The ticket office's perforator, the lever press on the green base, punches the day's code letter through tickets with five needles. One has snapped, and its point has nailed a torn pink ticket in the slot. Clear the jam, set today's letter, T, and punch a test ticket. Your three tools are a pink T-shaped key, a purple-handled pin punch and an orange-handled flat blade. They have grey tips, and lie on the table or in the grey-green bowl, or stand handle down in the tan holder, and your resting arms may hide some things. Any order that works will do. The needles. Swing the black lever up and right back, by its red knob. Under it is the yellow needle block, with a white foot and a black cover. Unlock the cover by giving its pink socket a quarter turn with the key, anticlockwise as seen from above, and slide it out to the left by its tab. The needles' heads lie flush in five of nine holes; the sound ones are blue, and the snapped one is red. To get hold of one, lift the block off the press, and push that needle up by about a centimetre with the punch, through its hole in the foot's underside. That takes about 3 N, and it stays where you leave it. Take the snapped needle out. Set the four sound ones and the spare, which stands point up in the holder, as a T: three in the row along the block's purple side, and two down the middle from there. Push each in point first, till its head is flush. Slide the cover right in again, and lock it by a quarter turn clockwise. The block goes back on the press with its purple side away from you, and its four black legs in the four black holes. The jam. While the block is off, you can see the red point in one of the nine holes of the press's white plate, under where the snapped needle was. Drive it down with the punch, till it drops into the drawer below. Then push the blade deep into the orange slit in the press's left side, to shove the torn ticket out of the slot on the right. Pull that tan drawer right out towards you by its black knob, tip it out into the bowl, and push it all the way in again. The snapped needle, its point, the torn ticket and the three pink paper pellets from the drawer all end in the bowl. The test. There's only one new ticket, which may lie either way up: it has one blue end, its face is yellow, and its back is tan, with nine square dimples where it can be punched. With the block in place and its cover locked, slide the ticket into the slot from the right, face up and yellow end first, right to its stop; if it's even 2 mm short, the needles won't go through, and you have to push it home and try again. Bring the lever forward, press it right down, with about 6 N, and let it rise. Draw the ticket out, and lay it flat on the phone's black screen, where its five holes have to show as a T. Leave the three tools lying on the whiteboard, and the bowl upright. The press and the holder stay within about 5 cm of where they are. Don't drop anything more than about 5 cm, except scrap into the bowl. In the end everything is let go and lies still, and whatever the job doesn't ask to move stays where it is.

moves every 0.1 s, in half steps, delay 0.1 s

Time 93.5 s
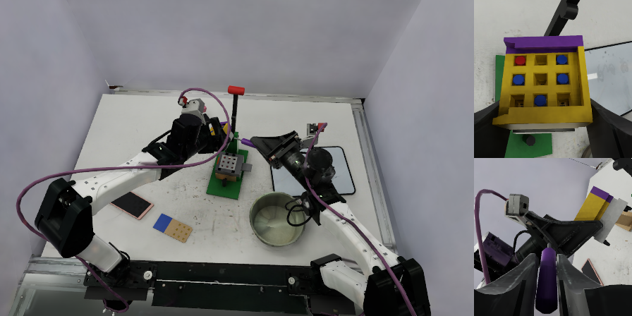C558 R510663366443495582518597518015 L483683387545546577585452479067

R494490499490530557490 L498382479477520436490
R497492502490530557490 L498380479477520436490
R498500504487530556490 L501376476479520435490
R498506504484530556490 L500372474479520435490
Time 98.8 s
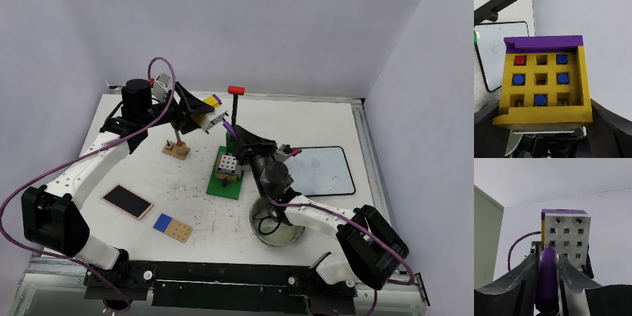C558 R497660375472484595465594505016 L477656386579528554537407494067

R494502499 L503500493
R494502499 L503500493
R494500499 L503498493
R496500498 L503498493
L504498495
L504498495
L502498496
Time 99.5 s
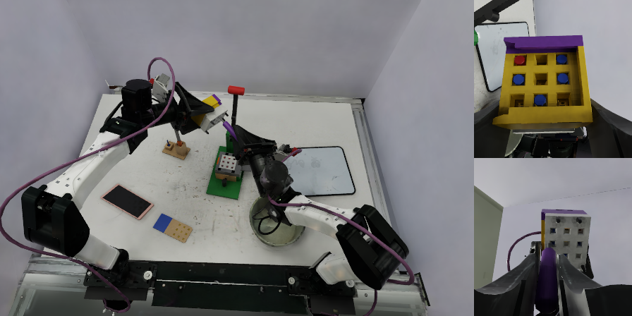C558 R497660375472485595465594505016 L477656386579529554537407494067

L501498497
L501498497
L502498496
R508508495498494501490 L502496496
R519516492499492503490 L502496496
R525520491499490503490
R515518490501490502490
R510514493
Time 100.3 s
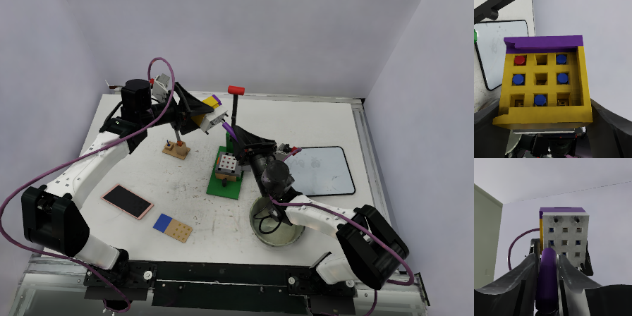C558 R497662374467486593465594502016 L477656385581528552536407494067

R505504497 L499500506
R501502502 L499500506
R498502504 L499500506
R497500509 L499500506
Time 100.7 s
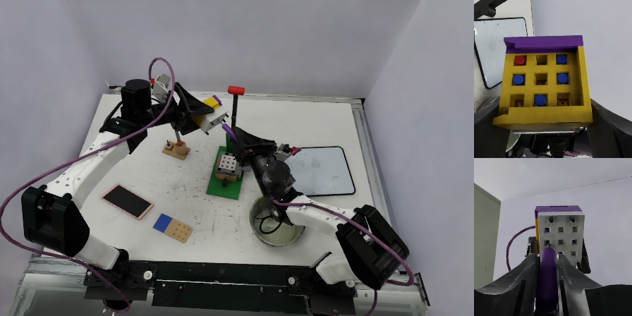C558 R497662374466485593464593502016 L477656385580528552536407494067

R494496513 L498500504
R495496511
R497494507
R499494503 L503496493
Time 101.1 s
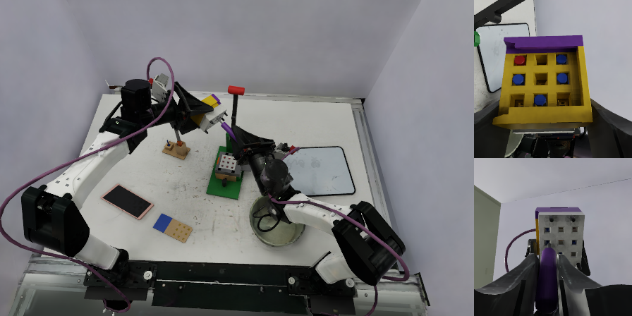C558 R496662376467486593464593502016 L476656387578529555537407495067

R498494501 L504496492
R498494501 L504496492
R498494501 L504496492
R498494501 L504498492
R500494500 L504498492
R500494500 L504498492
R500494500 L504500492
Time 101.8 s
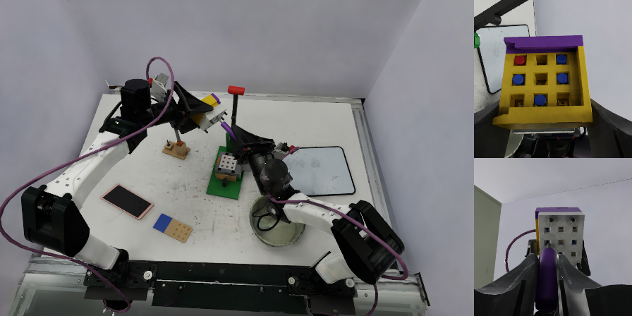C558 R496662376467485593464593502016 L476656387578528555537407494067

R500494500 L504500492
R500496500 L504500492
R500496500 L504500492
L503500493
L504500492
L503500493
L503500493
L503500493
L502500496
L502500496
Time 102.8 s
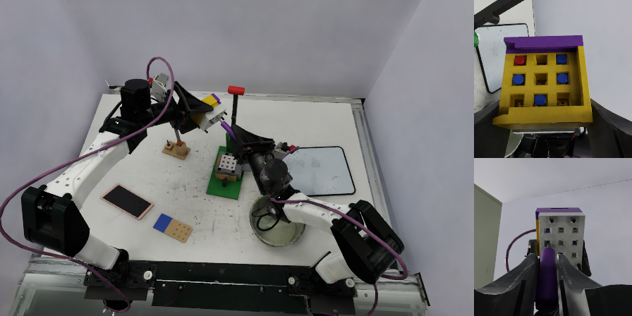C558 R496662376467484593464593503016 L477656386579528555537407494067

L502500496
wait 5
R503500498
R505500497
R508500495
R510500493
R510500493
R509500492
R506500491
R506500491
R508502495 L493498512503494501490
R512506497 L478492529507486500490
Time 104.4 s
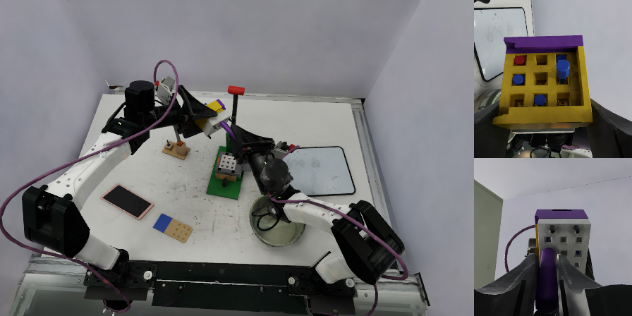C558 R495661376466483593463593503016 L480656382582529548536407495067

R509506496 L480494528507486500490
R509506496 L480494528507486500490
R508508497 L483494525506488501490
R506512498 L485498524506488501490
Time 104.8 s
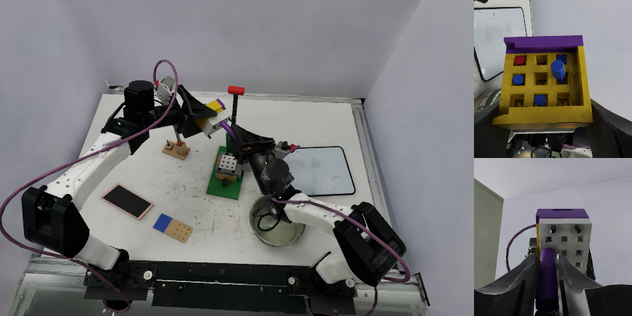C558 R496660375466483592463593504016 L480656382583528548536407494067

R507514500 L485500524504488502490
R506514501 L487500523504488502490
R504512499 L487500520503490501490
R503508501 L493500514503494501490
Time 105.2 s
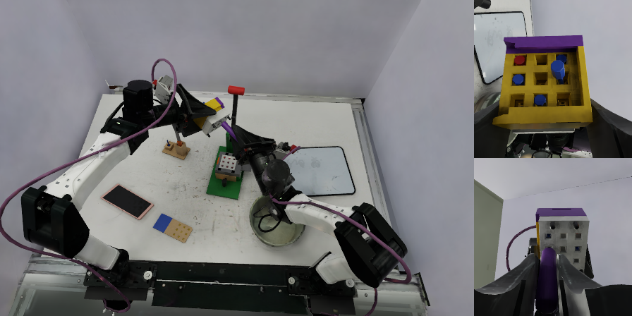C558 R496661375467484593464593503016 L478656384581528551536407494067

L497500507
hold
hold
hold
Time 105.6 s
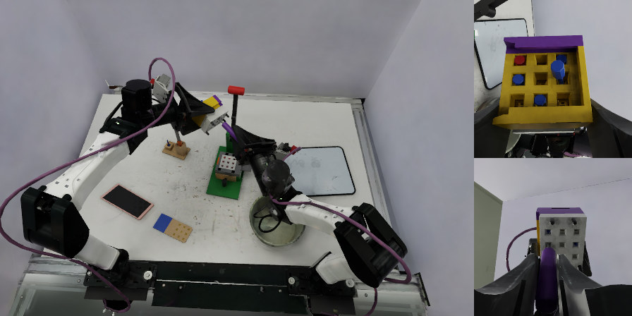C558 R497661375467484593464593503016 L478655385580528553537407494067

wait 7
R495500503499502498490
R490496507
R486494512
R485492517
R484490520
R479488523
R478488524 L503502498
R476488525 L504504495
R480490520 L506504494
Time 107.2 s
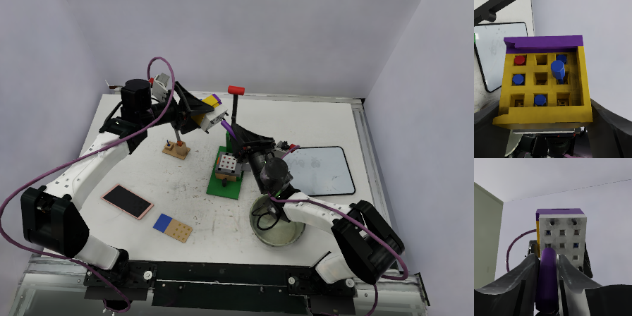C558 R495660377467484593463593503016 L477655386579527554537407493067

R482492517 L504504495
R485492514 L504504495
R486492512 L504504495
R486492512 L504504495
R486494512 L504504495
